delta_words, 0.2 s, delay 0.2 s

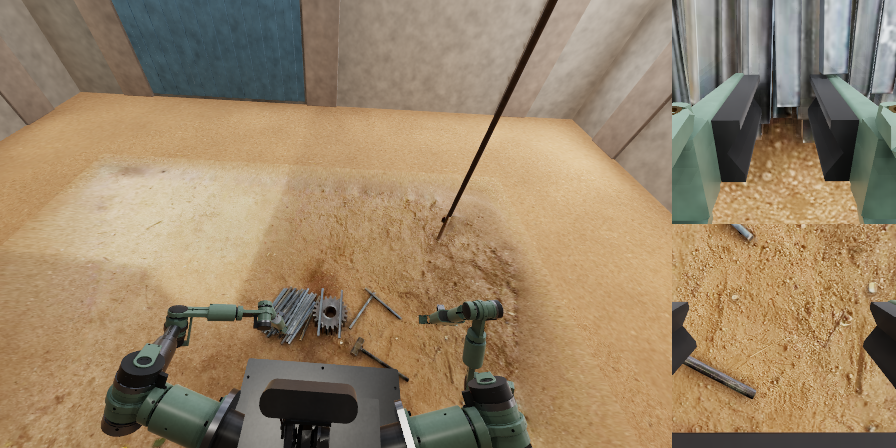R 441 1126 468, 0 96 28, 100 1 -5, 75. L -245 1384 533, 4 100 9, 89 1 -46, 24. Camera 1422, 2 74 67, 100 -3 0

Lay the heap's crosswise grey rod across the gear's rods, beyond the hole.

R tipaway 0 L right 6 away 11 tipaway 1 tipright 1 open 1
